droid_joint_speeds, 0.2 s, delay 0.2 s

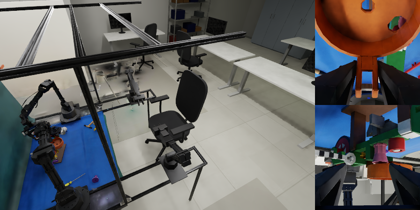R joints -51 4 25 54 62 71, 197 -119 175, -35 66 -67, -88 -48 -2, 49. L joints 9 21 -15 -6 63 -158, 64 -51 188, -6 -26 -96, 98 -19 -1, 21. Camera -346 1033 1182, -32 -70 -63, -91 42 0

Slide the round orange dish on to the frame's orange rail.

[0.00, 0.00, 0.00, 0.00, 0.00, 0.00, 0.26, 0.05, 0.06, -0.08, -0.01, 0.03, 0.05, 1.00]
